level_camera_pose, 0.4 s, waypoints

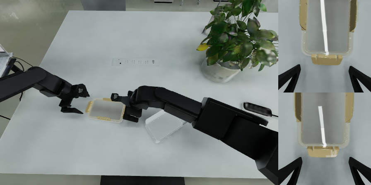R -50 554 216, -41 91 6, 13 0 99, 87. L -267 553 246, 41 91 -5, -14 1 -99, 90. Base. Camera 593, 0 87 49, 100 0 0
R487639304459591506513500599087 L433638312541591495486501401090 B500500500

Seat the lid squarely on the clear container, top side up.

R485643304459591507515499599088 L435643311541591494486500401090
